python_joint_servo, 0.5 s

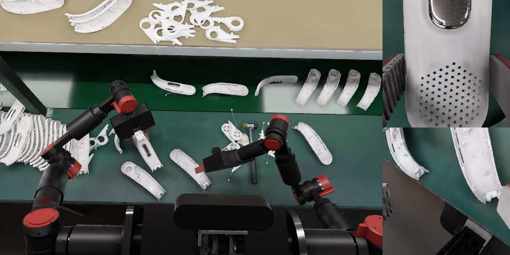R joints 135 -95 -117 -100 55 114 42, 257 -8 159, -5 58 -82, 31 -77 -56, 69. L joints -132 -75 143 -91 -57 106 92, 393 241 66, -22 -13 -97, -50 87 0, 51. Camera -23 56 1202, 38 -1 -92, 2 -100 1
right.servo_j([2.359, -1.657, -2.036, -1.737, 0.952, 1.984, 0.731])
right.gripper.move(0.069)
left.servo_j([-2.297, -1.317, 2.500, -1.587, -0.997, 1.848, 1.609])
left.gripper.move(0.051)

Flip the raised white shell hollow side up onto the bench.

right.servo_j([2.097, -1.516, -1.590, -1.509, 1.445, 1.765, 1.157])
left.servo_j([-2.292, -1.317, 2.503, -1.588, -0.995, 1.846, 1.608])
left.gripper.move(0.010)
